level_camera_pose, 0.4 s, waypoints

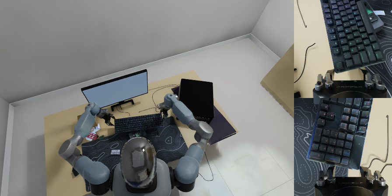R 106 1378 699, -15 99 3, -34 -8 94, 59. L -330 1378 639, 39 92 3, -9 7 -99, 60. Camera 1486, -2 84 55, 100 2 0
R526845425485599503466492594059 L417845410539592503491507401060

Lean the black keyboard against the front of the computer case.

R544841408483597515476481595058 L441841407541591509478519404059
